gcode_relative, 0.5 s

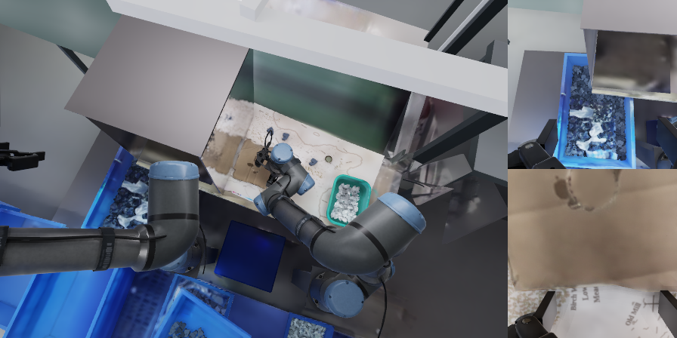R 421 4 4, 0 0 -100, 96 -28 0, 88. L 170 612 606, 47 1 -88, -1 -100 -2, 87. Camera 67 20 1260, 28 7 -96, 24 -97 0

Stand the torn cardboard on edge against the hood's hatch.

T1 G91 G1 X0.3 Y-3.6 Z-2.2 A0.0 B0.0 C0.0 S87.2
T2 G91 G1 X0.0 Y0.0 Z0.0 A0.0 B0.0 C0.0 S87.6
